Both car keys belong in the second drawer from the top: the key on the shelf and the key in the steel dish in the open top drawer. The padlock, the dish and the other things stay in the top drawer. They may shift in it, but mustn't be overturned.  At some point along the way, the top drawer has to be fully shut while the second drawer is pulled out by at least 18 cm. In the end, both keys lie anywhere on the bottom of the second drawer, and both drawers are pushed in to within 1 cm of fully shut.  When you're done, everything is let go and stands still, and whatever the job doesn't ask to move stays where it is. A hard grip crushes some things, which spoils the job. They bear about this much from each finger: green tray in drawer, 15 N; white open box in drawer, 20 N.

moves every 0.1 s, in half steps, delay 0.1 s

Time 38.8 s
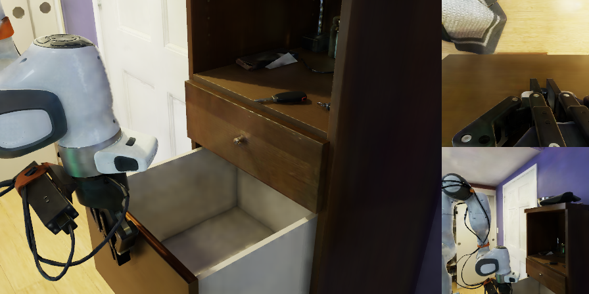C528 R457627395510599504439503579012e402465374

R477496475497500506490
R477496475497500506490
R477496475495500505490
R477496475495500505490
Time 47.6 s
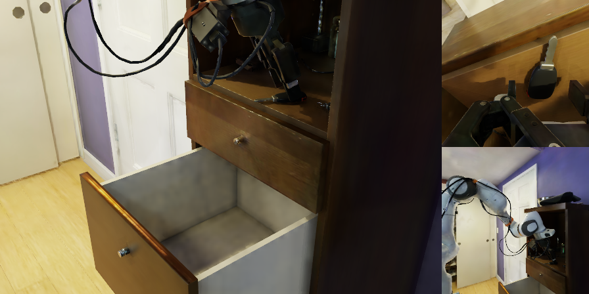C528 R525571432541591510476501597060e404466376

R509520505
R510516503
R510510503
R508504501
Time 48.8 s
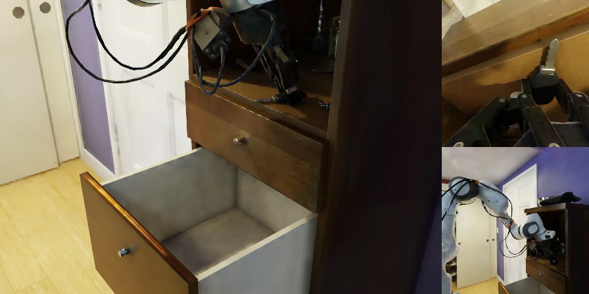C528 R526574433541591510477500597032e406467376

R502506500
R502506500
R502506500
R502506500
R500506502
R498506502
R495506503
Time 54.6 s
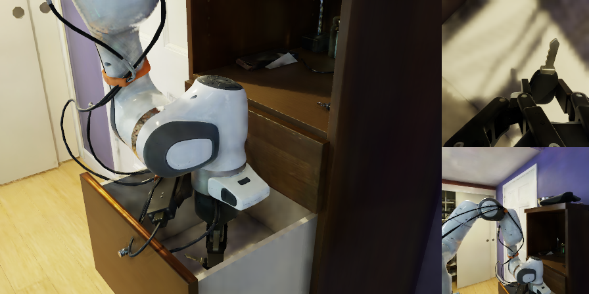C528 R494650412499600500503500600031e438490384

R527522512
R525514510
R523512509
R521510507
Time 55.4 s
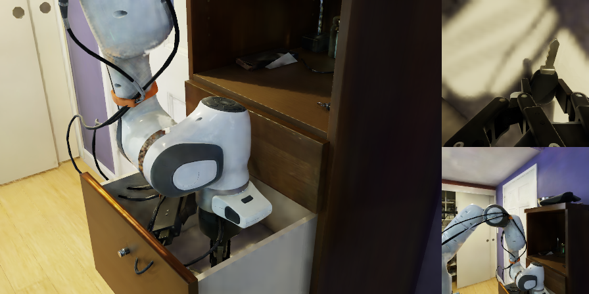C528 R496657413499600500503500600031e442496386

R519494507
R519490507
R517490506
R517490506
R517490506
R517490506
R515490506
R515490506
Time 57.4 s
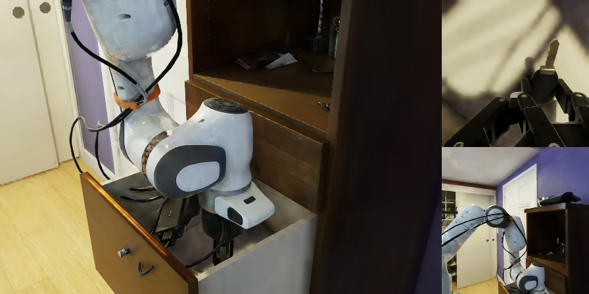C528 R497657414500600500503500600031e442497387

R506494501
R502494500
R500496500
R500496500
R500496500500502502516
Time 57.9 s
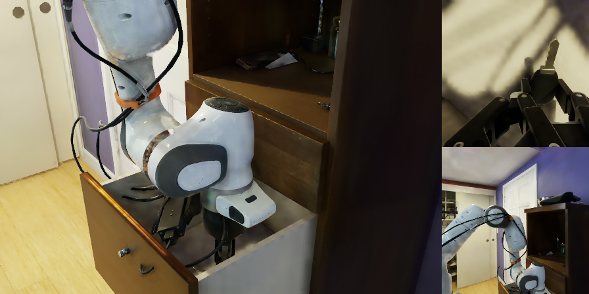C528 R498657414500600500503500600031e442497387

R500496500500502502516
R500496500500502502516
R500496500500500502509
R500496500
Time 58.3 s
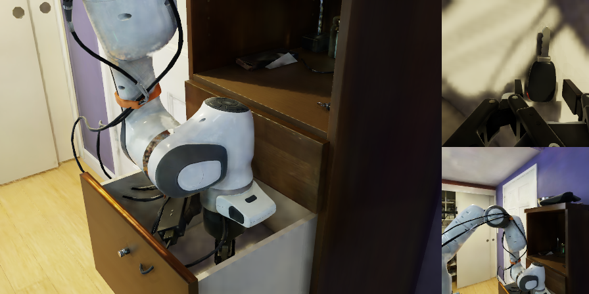C528 R498657414500600500504500600047e442497387

R500496500
R498496500
R498496500
R498496500
R498496500
R498496500
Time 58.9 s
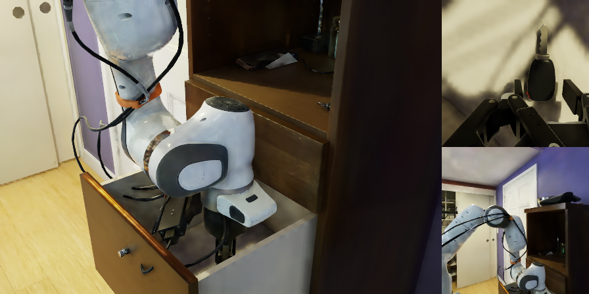C528 R498657414500600500504500600047e442497387

R494472497
R493448495
R487406492
R480368487
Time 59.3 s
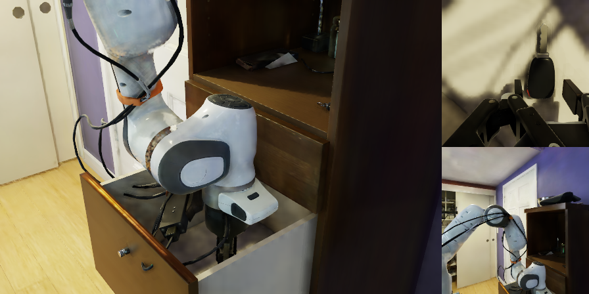C528 R499654414500600499504501600047e440494386

R470340482
R461324478
R460366480
R456368480
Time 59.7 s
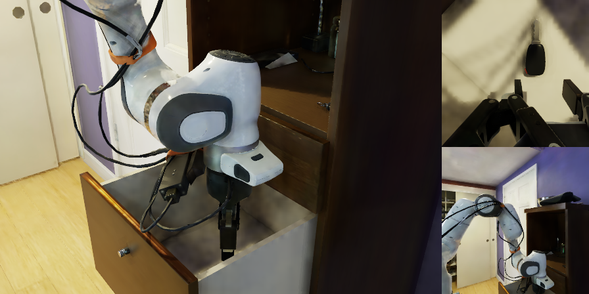C528 R499636413500600499504501600047e431484382

R454368479
R459356478502502498500
R463340475501504494500
R470346471498512484507
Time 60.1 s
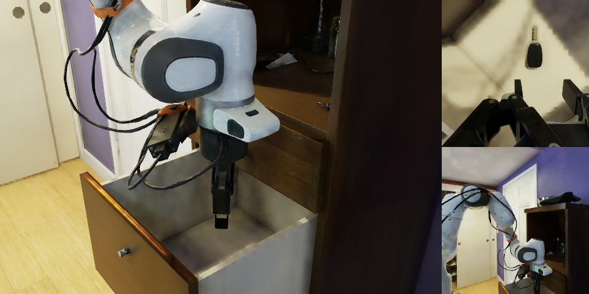C528 R497614411500600498506502600047e415472377

R476358468496520473508
R480378469493530467505
R482394467489534462500
R486404470487534460500
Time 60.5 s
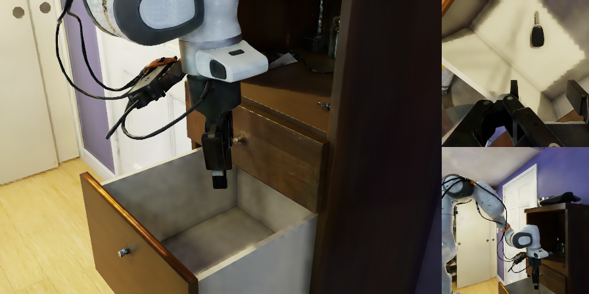C528 R497596408512599494516504599055e400465374

R490406472489534460500
R493408475490534458500
R496406473492534458500
R498406471490536458500
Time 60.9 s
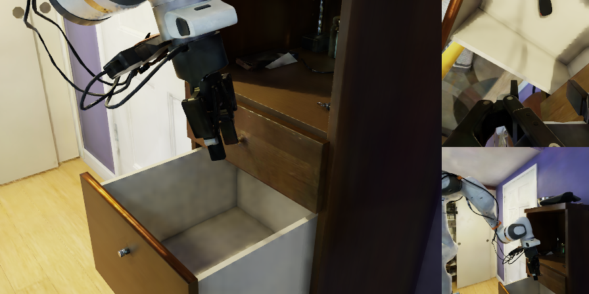C528 R498583404529594484534506594055e387462372

R500406470490536458500
R523420481487530462500
R543432494489524464500
R554450502490518472500
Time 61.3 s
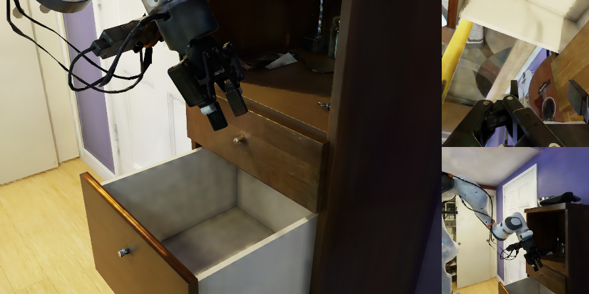C528 R501569401544585472550503587055e378462372

R572470516493512479500
R585488528494506485500
R597504540495504489500
R580514536497502493500
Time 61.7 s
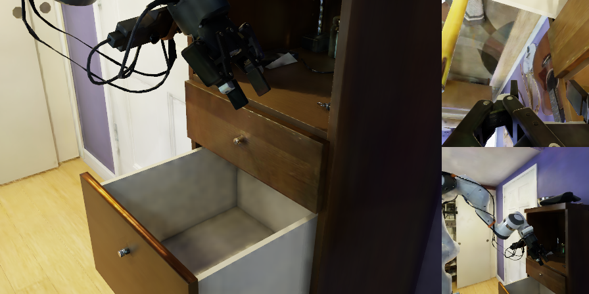C528 R511562402553576464556500583055e383462374

R583520542
R586520549500500498500
R593518556500498498500
R576518547
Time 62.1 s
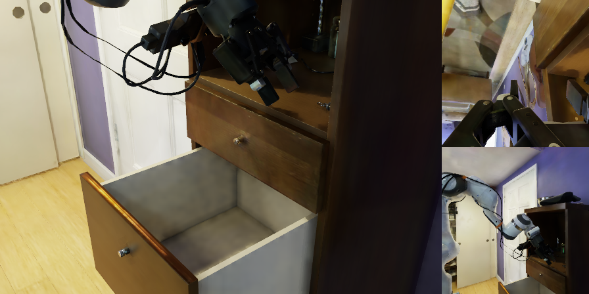C528 R520562406555574462557500582055e393464375

R574522551
R569524552
R565520554
R559520553
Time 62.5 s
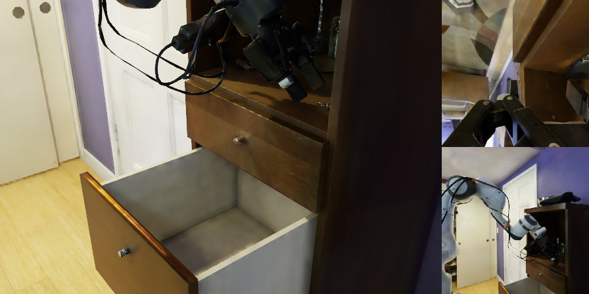C528 R532563412556574462557500582055e405467377

R548520547
R541520542
R533518537
R527516534
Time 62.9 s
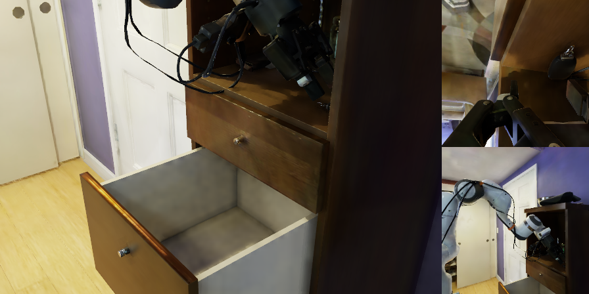C528 R537564415555574462557499582055e411469378

R524516532
R522514529
R520514527
R520514527
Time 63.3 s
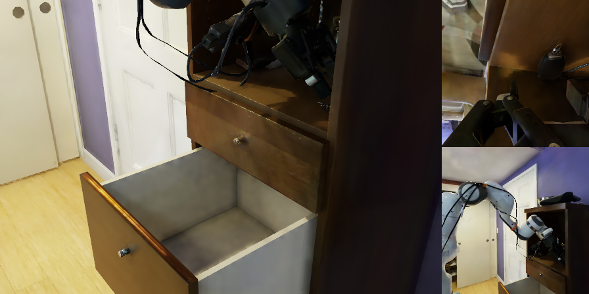C528 R541565418555574462557499582055e415471379

R517514525
R511514522
R507514519
R504514517
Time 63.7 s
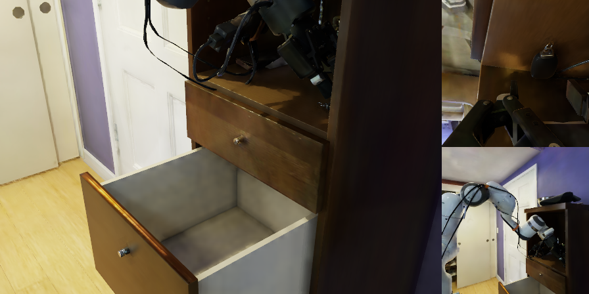C528 R542565419555574462558499582055e416472379

R502512516
R502512514
R502512514
R502512514
R502512514
R502512514
R500512512
R501508508
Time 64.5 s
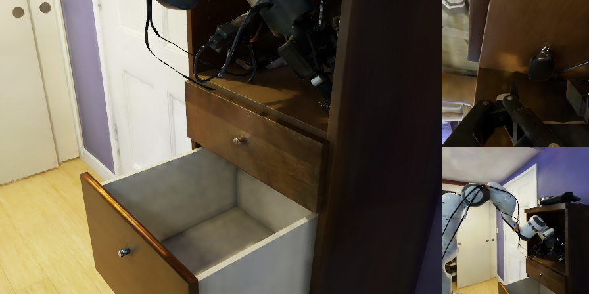C528 R543566420555574462557499582055e417473379

R501504504
hold
hold
hold
hold
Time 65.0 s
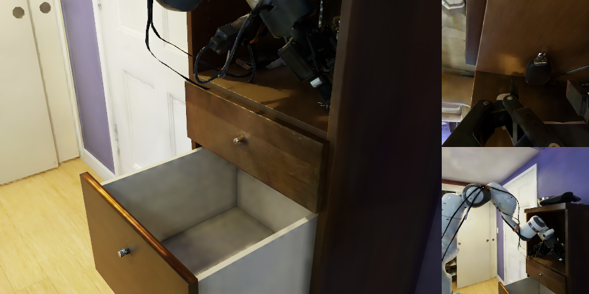C528 R543567421555575463557499582055e418473380

hold
hold
R507510497
R511518493
R516522490
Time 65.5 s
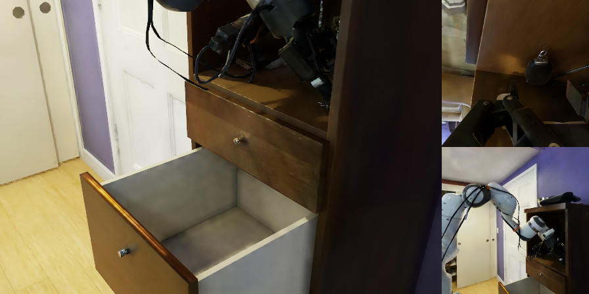C528 R543567420555575462556500583055e418473380

R515520494
R512520498
R508520501
R506520503
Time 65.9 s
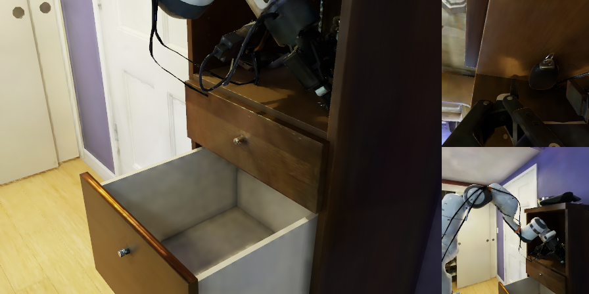C528 R544570418555575462556501583055e420474380

R505520505
R505522505
R505516505
R503510505
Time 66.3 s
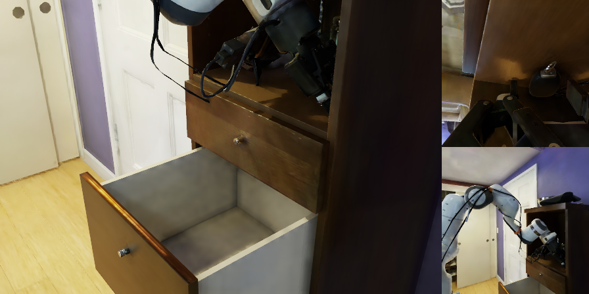C528 R545573418554575462555502583055e421475380

R503504505503502496460
R503502505503502496460
R503502505503502496460
R502504502505504497460
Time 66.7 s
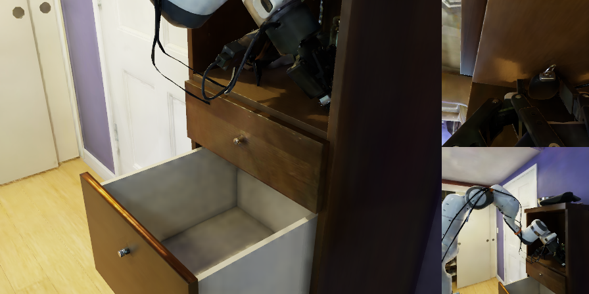C528 R545573419555574462555502584032e421475380

R500504502504504499468
R500504502504504499469
R500504502504502499469
R500504502
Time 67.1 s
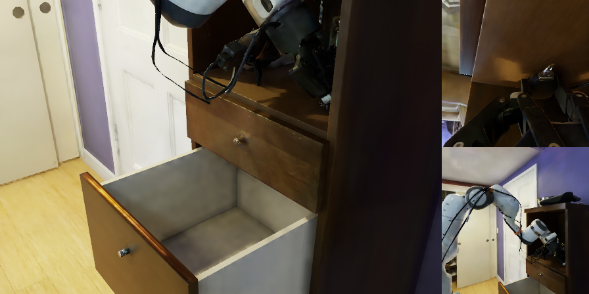C528 R545573419555574462555502583032e421475380

R500504502
R500504502
R500504502
R500504502
R500504502
R498504502
R498504500
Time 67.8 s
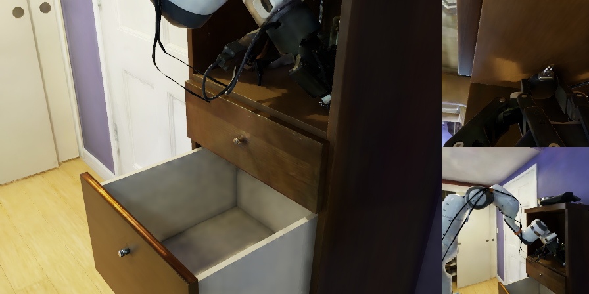C528 R545573419555574463556500583032e421475380

R498504500
R498504500
R498504500
R498504500
R498504500
R498504500
R498504500
R498504500
R498504500
R498504500
R498504500
R498504500
R498504500
R498504500
R496504499
R496504499
R487484506
R476464513
R452456499
R426448483
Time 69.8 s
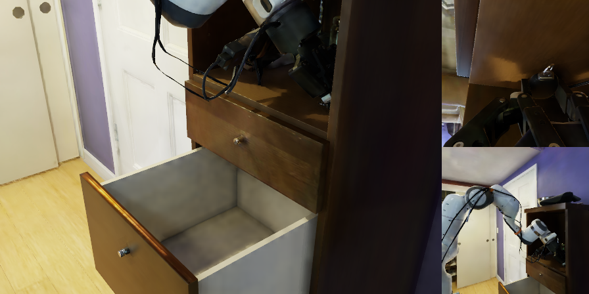C528 R544573421555575464556499583031e420474380

R420446468
R408446453
R401452444
R394458439
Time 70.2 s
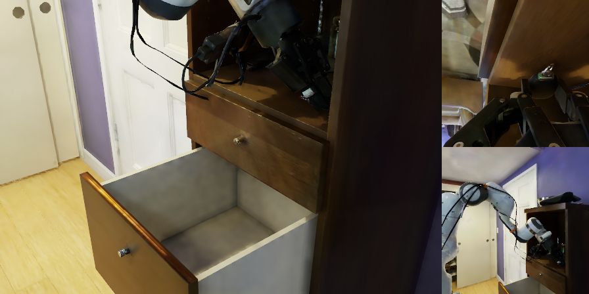C528 R536570418555576464556499583031e413471379

R413462447
R407464455499494504490
R403468460505488509490
R400470462506484513490
